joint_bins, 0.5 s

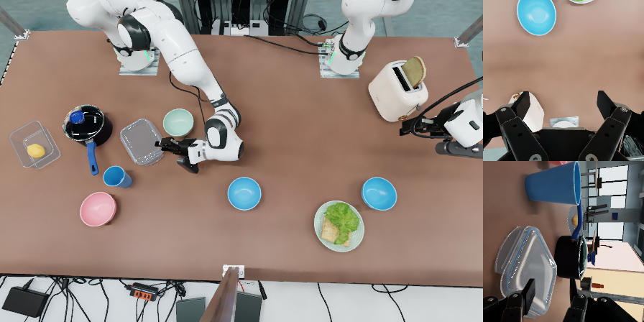R joints 56 65 -21 -65 -27 70 52, 499 -309 102, -13 -95 -26, -6 -26 96, 45. L joints 6 9 -4 -88 -3 88 5, 565 525 399, -17 -6 -98, -5 -100 7, 89. Camera 868 35 1036, -32 -1 -95, -2 100 0

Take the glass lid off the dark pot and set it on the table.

121 62 122 44 132 185 146 236 128 128 128 128 128 128 128 255
